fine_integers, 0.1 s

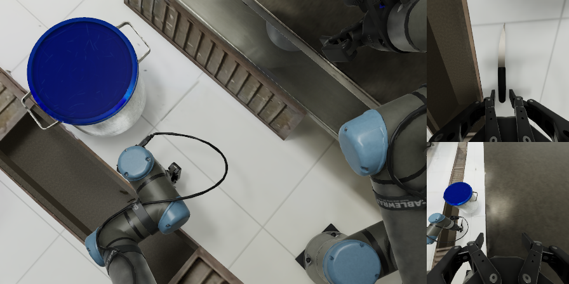R 377 -433 568, 48 -2 -88, -1 -100 2, 87. L 433 -9 16, -17 -1 -99, 7 -100 0, 37. Camera 282 -38 1436, 11 -11 -99, -69 -73 0
37706,-43254,56792,30235,-1,7696,8731,43286,-877,1650,31197,1149,-2690,3650

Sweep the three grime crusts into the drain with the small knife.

37706,-43252,56798,30234,-1,7698,8735,43263,-872,2813,31193,1155,-2706,7028
